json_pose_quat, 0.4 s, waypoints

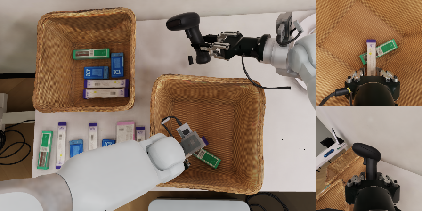R 721 10 181, 29 87 -40, 71 -48 -52, 35. L 403 62 31, -2 -11 -99, -84 -54 8, 37. Camera 433 45 905, 15 10 -98, 0 -99 -10
{"right": {"position": [0.721, 0.010, 0.181], "rotation": [0.435, -0.795, -0.265, -0.329], "gripper": 0.035}, "left": {"position": [0.403, 0.062, 0.031], "rotation": [0.052, 0.878, -0.476, 0.016], "gripper": 0.037}}

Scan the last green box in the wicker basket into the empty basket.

{"right": {"rotation": [0.436, -0.794, -0.266, -0.329], "gripper": 0.000}, "left": {"position": [0.402, 0.062, 0.029], "rotation": [0.053, 0.877, -0.476, 0.016], "gripper": 0.023}}
